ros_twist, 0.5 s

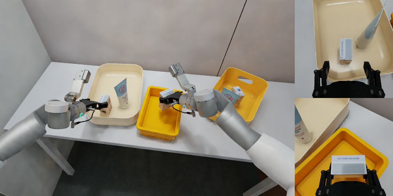R 620 -45 125, 63 42 -65, 55 -83 0, 55. L 549 252 143, 74 -12 -66, -15 -99 1, 72. Camera 69 1 762, 64 5 -76, 8 -100 0

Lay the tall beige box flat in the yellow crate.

right_twist: {linear: {x: 0.001, y: -0.001, z: 0.011}, angular: {x: -0.01, y: 0.00, z: 0.01}}
right_gripper: {position: 0.048}
left_twist: {linear: {x: -0.011, y: 0.002, z: 0.012}, angular: {x: 0.00, y: 0.00, z: 0.00}}
left_gripper: {position: 0.072}
